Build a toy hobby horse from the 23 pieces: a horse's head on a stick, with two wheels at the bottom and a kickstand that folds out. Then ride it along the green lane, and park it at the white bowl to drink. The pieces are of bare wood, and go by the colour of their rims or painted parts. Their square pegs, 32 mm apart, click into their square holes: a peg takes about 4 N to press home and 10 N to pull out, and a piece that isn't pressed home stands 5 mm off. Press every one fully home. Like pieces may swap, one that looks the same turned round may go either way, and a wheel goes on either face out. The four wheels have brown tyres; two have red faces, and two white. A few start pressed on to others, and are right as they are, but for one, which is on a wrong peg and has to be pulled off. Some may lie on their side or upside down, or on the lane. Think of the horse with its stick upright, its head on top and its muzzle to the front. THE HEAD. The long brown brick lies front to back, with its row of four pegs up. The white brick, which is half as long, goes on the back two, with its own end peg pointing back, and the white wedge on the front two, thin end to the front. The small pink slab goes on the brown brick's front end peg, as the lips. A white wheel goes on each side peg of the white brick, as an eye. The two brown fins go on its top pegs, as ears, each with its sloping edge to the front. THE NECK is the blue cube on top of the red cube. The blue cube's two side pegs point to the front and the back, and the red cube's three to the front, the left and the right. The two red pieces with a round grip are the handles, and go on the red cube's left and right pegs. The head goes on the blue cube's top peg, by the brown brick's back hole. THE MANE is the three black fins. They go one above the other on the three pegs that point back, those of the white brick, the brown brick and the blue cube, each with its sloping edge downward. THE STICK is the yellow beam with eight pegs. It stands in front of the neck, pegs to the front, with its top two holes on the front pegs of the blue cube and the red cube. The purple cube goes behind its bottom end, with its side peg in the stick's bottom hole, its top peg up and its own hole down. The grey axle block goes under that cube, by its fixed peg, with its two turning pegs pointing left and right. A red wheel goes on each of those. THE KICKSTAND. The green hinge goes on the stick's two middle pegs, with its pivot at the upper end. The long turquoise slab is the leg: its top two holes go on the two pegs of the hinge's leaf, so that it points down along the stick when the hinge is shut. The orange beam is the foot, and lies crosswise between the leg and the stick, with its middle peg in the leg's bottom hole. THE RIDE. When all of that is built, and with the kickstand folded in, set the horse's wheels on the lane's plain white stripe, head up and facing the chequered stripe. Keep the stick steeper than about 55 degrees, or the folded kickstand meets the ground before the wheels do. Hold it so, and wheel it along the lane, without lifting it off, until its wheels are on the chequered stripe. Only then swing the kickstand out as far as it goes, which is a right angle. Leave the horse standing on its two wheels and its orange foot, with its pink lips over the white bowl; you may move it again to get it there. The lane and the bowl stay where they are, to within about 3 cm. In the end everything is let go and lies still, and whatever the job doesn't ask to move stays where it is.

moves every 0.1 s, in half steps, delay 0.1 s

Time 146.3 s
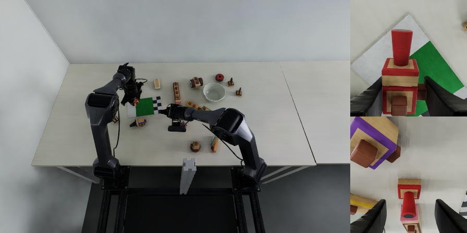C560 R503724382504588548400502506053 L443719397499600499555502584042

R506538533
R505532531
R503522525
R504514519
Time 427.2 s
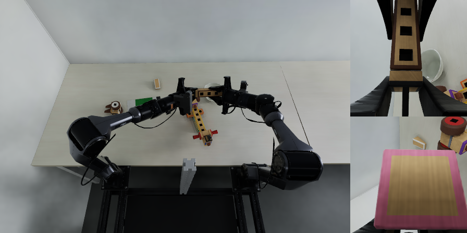C560 R538668376431544558504582443031 L523669377574535557504582444030

R498498497498502504490 L496510501498496504490
R505498504498504501490 L486514505496496505490
R504498502 L488514504497498507490
R504498502 L488514504496498505490
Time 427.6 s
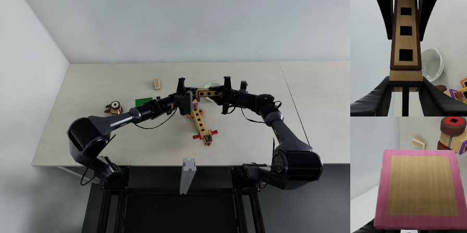C560 R538668376431544557505582443031 L523669377574535557504583444030

R504500502 L489514505496498505490
R504500502 L489514505497498507490
R505500504 L489514505497498507490
R505500504 L490514507499496506490
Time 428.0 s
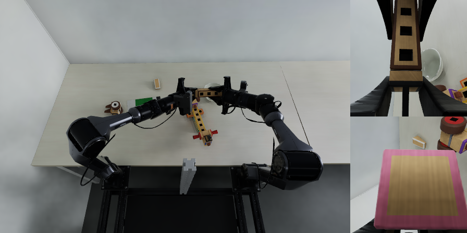C560 R538668376431544557504582443031 L523669376574536557504582443030

R505500504 L492514506498496504490
R505500504 L492514506
R505500504 L492514506
R505500504 L493512505
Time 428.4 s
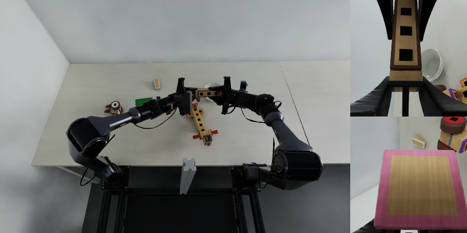C560 R538668376431544557504582442031 L523669377574536557504582443030

R504500502 L493512505
L495512503
L494510502
L496510501
L497510500
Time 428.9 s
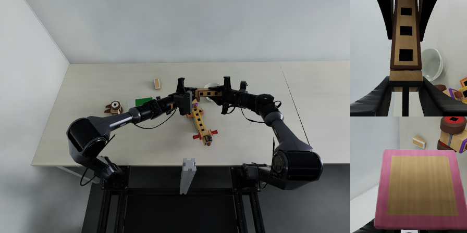C560 R538668376431544557504582442031 L523669377574536557504582443030

L497508500
L497508500
L497508500
L497508500
L498508501
L498506501
L498506501
L498506501
L498504501
L498504501
L498504501500500503522
L498504501500500503522
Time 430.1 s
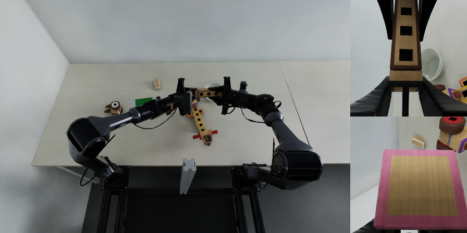C560 R538668376431544557504581442031 L523669376573536557504582443034

L498504501500500503517
R498492501
R498492501
R498492501 L503498498
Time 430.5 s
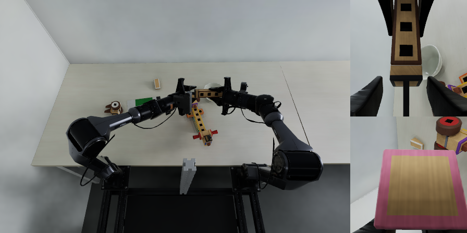C560 R539669376432545558503580440031 L522670377573537558502583444050

R496492501
R496492501 L494492492499500496500
R497494500 L485486486
R497494500 L466478470499500496500
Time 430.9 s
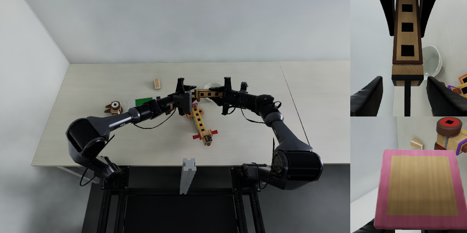C560 R539669376432545558504581441031 L521668376573536558504582443050

R497494500 L454476456497498495500
R497494500 L468464454477492482500
R498496501 L486454456460486467500
L497452482446476455500
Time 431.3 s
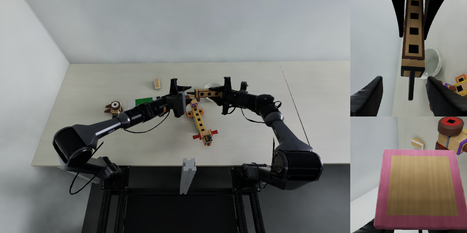C560 R538668376432545558504581442031 L515661370574534558514576437050

L503448505441468451500
L489454557447458457500
L473464597453450465500
L456488624467450482500
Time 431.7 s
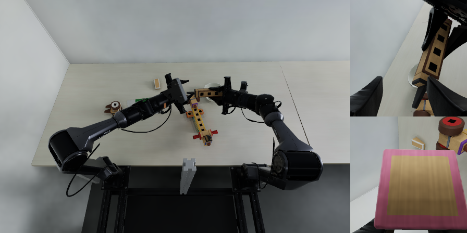C560 R538668376432545558504581442031 L514651376569532565546549426050

L442512639477450495500
L430530640485454506500
L426536638491458511500
L417544632492460516500
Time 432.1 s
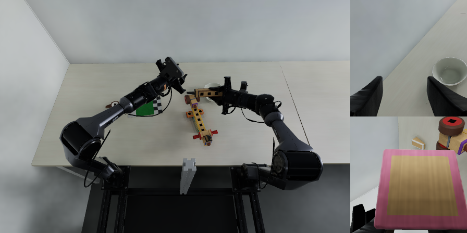C560 R538668376432545558504581442031 L503653400549539578566542437050

L413550626490460514500
L409564616486458515500
L406572609485458513500
L405588597482456513500
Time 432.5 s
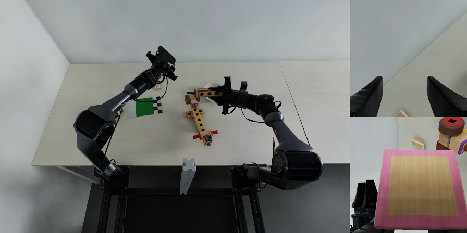C560 R538668376432545558504581442031 L491660418529546584575543450050

L404598590481454511500
L411614575477452506500
L415626563475448503500
L431638544470444489500
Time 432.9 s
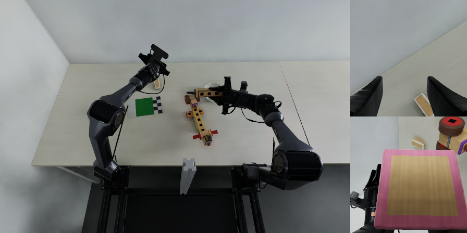C560 R538668376432545558504581442031 L475676432505556583584543466050

L443648531467440477500
L468650510462438463500
L488650494460440455500
L509630479462448453500
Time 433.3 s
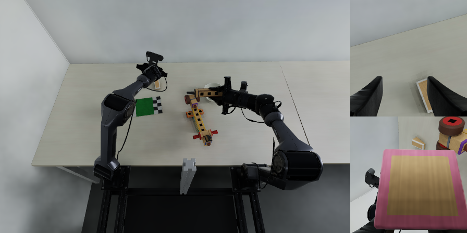C560 R538668376432545558504581442031 L467703437487573567597523494050

L523612474464456457500
L527584476472468464500
L527564479478476472500
L517538486486486483500
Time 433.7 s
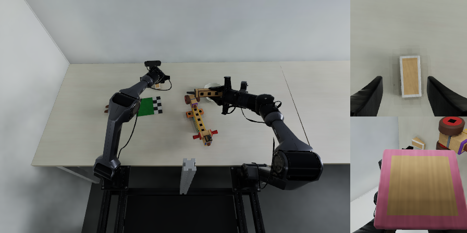C560 R538668376432545558504581442031 L470716433490584553599505511050

L506522491491492491500
L501512494496498498500
L499510496
L499510496
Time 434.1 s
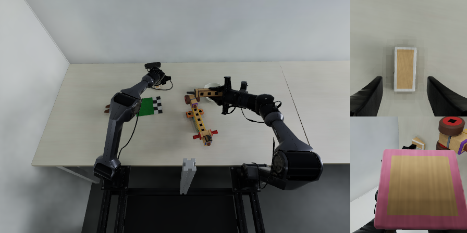C560 R538668376432545558504581442031 L472719432492587549599500516050

L499510496
L498510497
L499508498
L499508498
L500506497
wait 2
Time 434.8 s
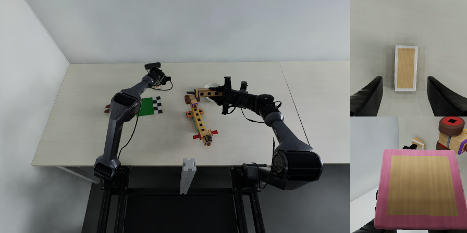C560 R538668376432545558504581442031 L472720432492587549599500516050

hold
L500514507497500500500
L499528516
L499538526
L496540530
L498534531
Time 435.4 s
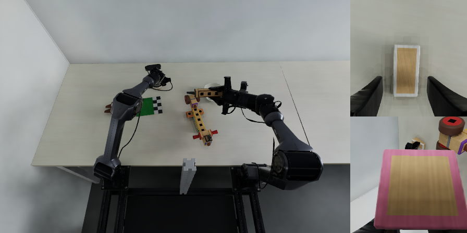C560 R538668376432545558504581442031 L472726434492588547599500517050

L498528528
L500518524
L501508522
L504498517
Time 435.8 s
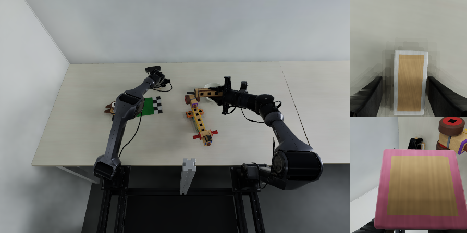C560 R538668376432545558504581442031 L470732437491588546599501517050

L504494512
L504494509
L504494509
L504494509
L503496508
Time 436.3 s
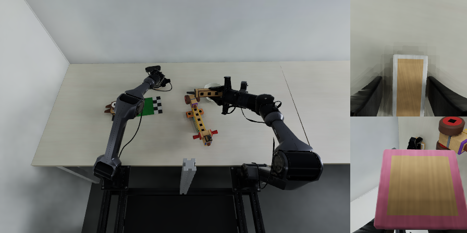C560 R538668376432545558504581442031 L471732438492588546599501517050

L502496506
L502496506
L502496503
hold
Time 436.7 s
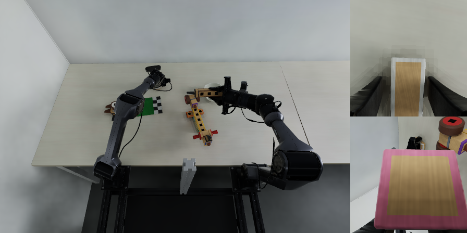C560 R538668376432545558504581442031 L471732438492588547599500516050

hold
hold
L500500500500500500460
L500498500500500500460
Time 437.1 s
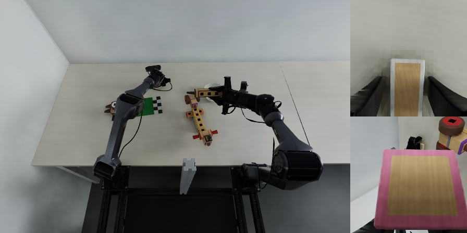C560 R538668376432545558504581442031 L471732438492588547599500516036

L500498500500500500465
L500500500500500500471
L500498500500500500471
L500500500500500500471
